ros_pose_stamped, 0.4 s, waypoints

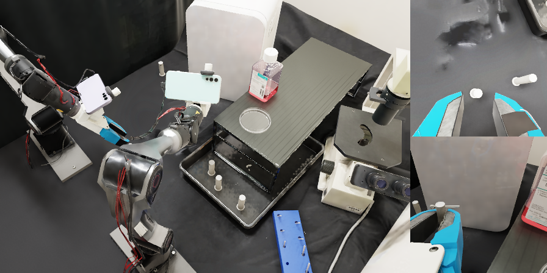R 436 -30 195, 83 47 -31, 49 -87 0, 11. L 148 64 100, 45 -26 -86, -33 -94 11, 32. Camera -108 -562 904, 44 44 -79, 71 -71 0
right_pose: {position: {x: 0.4363, y: -0.0302, z: 0.1955}, orientation: {x: -0.784, y: -0.207, z: -0.566, w: 0.149}}
right_gripper: {position: 0.0110}
left_pose: {position: {x: 0.1479, y: 0.0636, z: 0.0999}, orientation: {x: 0.952, y: -0.146, z: 0.250, w: 0.096}}
left_gripper: {position: 0.0322}

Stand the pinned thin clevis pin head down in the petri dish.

right_pose: {position: {x: 0.4581, y: -0.1480, z: 0.2463}, orientation: {x: -0.799, y: -0.090, z: -0.591, w: 0.070}}
right_gripper: {position: 0.0000}
left_pose: {position: {x: 0.1377, y: 0.0585, z: 0.0861}, orientation: {x: 0.963, y: -0.143, z: 0.223, w: 0.037}}
left_gripper: {position: 0.0332}
